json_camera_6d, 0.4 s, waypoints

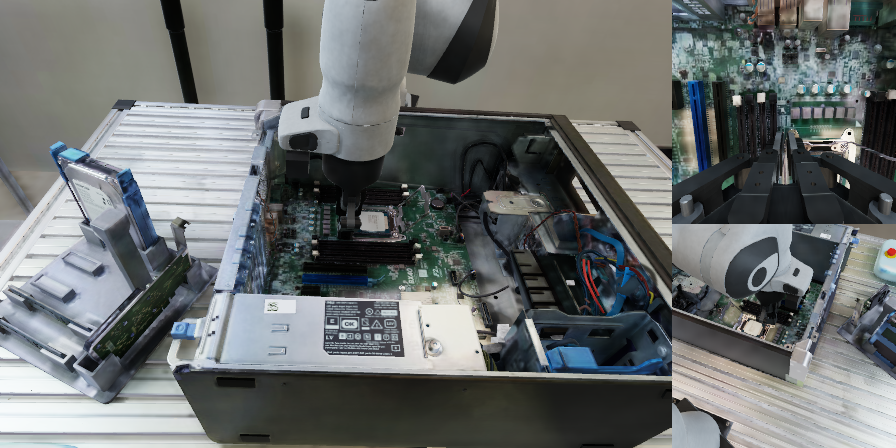R 14 4 583, -6 67 74, 0 -74 67, 5. Camera 459, 5 -71 -70
{"arm": {"position": [0.014, 0.004, 0.583], "rotation": [-0.998, -0.035, -0.045, -0.004, -0.740, 0.672], "gripper": 0.005}}

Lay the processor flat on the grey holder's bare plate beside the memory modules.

{"arm": {"position": [0.055, -0.026, 0.603], "rotation": [-0.999, -0.034, -0.035, -0.001, -0.699, 0.715], "gripper": 0.048}}
